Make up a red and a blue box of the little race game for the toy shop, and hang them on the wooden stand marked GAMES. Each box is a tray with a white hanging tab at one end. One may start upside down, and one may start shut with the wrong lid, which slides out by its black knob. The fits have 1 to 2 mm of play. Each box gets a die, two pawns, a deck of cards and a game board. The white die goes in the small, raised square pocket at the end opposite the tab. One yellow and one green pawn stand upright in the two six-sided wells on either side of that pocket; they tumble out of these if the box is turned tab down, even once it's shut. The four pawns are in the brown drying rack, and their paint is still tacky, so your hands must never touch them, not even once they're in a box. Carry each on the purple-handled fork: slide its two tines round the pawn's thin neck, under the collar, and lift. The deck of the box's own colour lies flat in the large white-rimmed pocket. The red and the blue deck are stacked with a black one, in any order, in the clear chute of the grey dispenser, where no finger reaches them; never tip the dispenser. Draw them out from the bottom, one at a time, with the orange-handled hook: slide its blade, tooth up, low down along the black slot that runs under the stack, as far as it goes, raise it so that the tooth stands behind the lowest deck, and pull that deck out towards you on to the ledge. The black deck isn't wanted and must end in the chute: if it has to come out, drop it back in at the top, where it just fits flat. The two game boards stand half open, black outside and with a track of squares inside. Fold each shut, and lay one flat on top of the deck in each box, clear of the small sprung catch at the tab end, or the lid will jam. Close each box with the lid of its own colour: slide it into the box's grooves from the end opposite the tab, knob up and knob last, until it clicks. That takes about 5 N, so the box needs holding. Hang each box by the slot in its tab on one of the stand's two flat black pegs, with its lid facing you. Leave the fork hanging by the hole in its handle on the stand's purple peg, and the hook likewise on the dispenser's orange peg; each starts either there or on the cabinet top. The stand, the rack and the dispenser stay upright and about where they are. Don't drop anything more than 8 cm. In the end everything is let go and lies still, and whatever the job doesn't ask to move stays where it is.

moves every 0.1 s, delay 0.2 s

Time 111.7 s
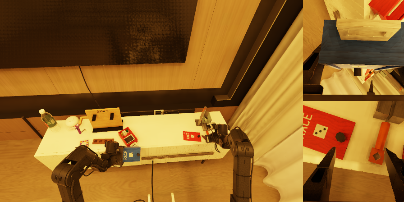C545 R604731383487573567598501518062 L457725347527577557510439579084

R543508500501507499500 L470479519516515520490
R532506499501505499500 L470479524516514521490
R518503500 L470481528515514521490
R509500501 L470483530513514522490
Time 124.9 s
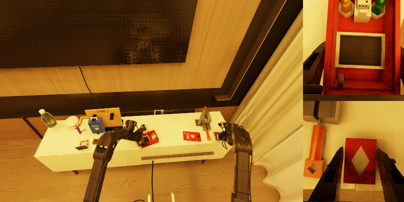C545 R627739390498574568600499504042 L494739380566571525537498407084

L502504501
L502503500501500500518
L501503500501500500518
L501503500501500500513
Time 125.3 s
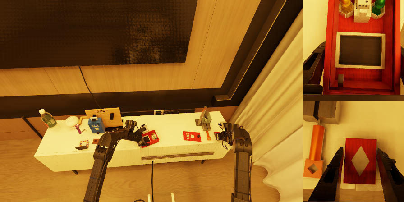C545 R627739390498574568600499504042 L494739381566570525537499407085

hold
hold
hold
hold
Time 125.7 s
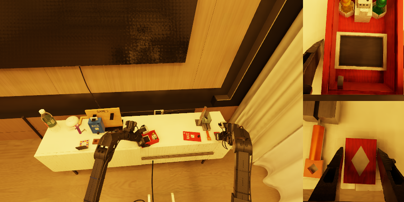C545 R627739390498574568600499504042 L494740381566570526537500407100

L500483501
L501467501
L493459500500497501500
L485458499501494501500
L461471492499485501500
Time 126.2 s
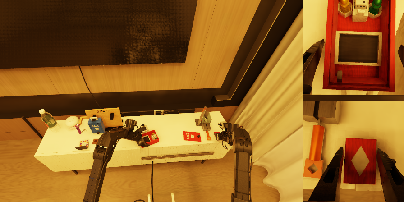C545 R627739390498574568600499504042 L493735380565572525537499407100

L442483486497478502500
L428492483496475503460
L429492481496475502460
L429493481497474502460
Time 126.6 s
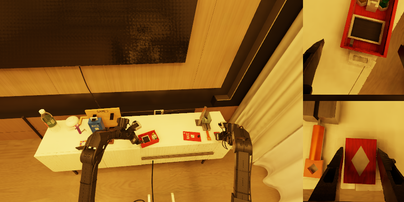C545 R627739390498574568600499504042 L478724377557573538557498418093

L429494481498474502472
L430496481499475502485
L431497480499475501495
L430499481500475501500
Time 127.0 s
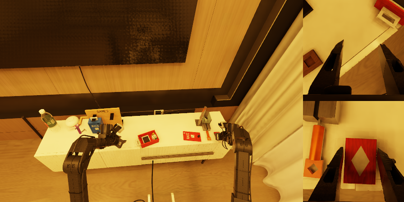C545 R627739390498574568600499504042 L451721370540575553582497443043

L429500481501475501500
L430502481502475501500
L430503481502475501500
L432506482502477501500
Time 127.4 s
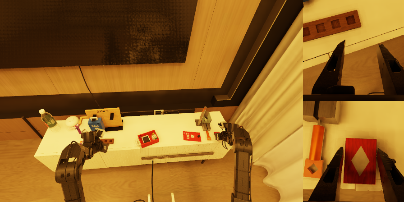C545 R627739390498574568600499504042 L424721362518575564597498475040

L434508482502477501500
L444509484502481500500
L454509486502484500500
L467506491502488500500
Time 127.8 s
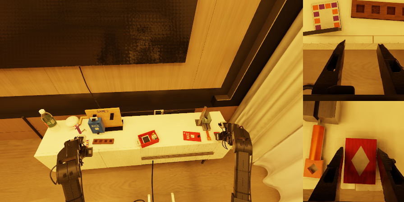C545 R627739390498574568600499504042 L398723355496573569600500506040

L476505493502492500500
L487503496501496500500
L495502498
hold
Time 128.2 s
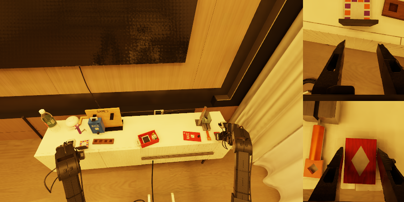C545 R627739390498574568600499504042 L386725352486571569598500520040

hold
R485494500 L500507509
R470488500499499500490 L499515519500500500500
R451477501499496500490 L499519524
R438470503500494501490 L498518524
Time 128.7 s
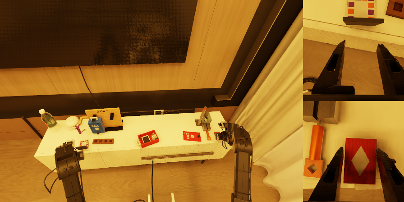C545 R626738390500574567600498502042 L385727353485571569598500522040

R434466504501494500490 L497510524
R433466504501494500490 L497504524
R431469503501494500490 L497501524
R431470502501494500490 L497502524
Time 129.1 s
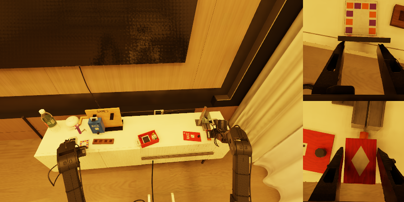C545 R606729390497575566600497507042 L383733361485571569598500521040

R430474502501493501490 L498508520
R429476503502492501490 L498511518
R428483502502492500490 L500510510498500499535
R427489500501493500490 L501506503496500499535
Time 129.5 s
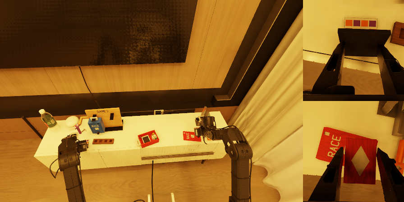C545 R582720389494576565599496513042 L382734369485571569598500521040

R426494499501493501490 L502498497496501499523
R426497499501492501490 L501491494496501499505
R426505497500492500490 L501489494497500500500
R426508497501493500490 L500490495498500500500
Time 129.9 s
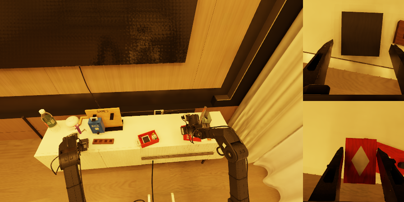C545 R557714389491574567598494520042 L382736369486575565598500521075

R426513496501493501490 L501495497
R427516495500493501490 L500498499
R428519495500494500490
R428520495501494500490
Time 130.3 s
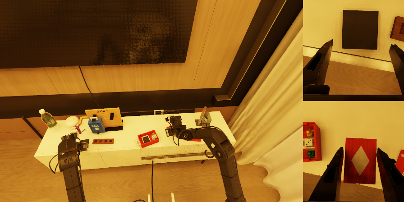C545 R532716388486572568596493528042 L382734368487577563598500521075

R432522494501494500490
R436523494501494500490
R449521494501496500490
R459518494500497500490
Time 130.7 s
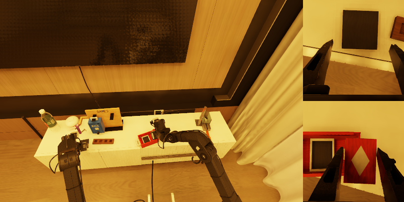C545 R508721387481570569594493533042 L382734368487577563598500521075

R474516494
R483513494
R492509496
R495504497
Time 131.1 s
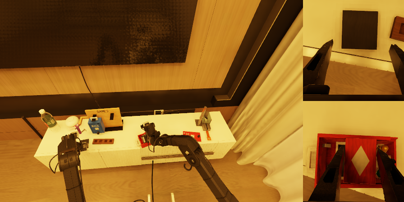C545 R495727385479570568593492536042 L382734368487577563598500521075

R497499499
R497498500
R497498499
R498498499
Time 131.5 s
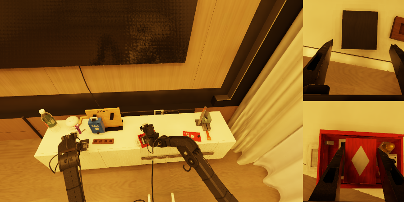C545 R494729384480571568593492537042 L383734368487577563598500521075

R498499499
hold
hold
hold
